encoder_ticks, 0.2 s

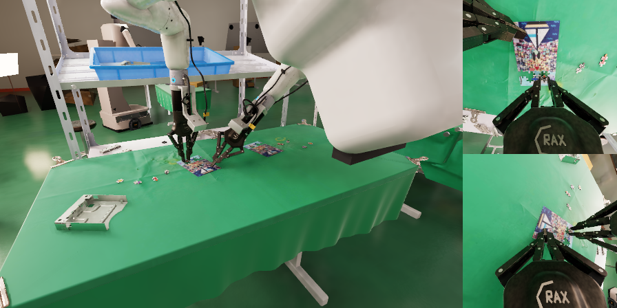R joints 86 -61 -81 80 -82 -41 -13, 341 90 15, 3 71 -71, 72 47 50, 0. L joints -118 76 102 -61 89 77 31, 430 161 17, 0 0 -100, -22 97 0, 17. Camera -345 385 381, 81 -43 -40, -47 -88 0
3024,1348,1129,2964,1117,1579,1903,0,707,2908,3204,1358,3059,2925,2398,17

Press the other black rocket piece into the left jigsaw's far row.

3024,1348,1129,2964,1116,1579,1903,0,707,2908,3204,1363,3059,2924,2403,10
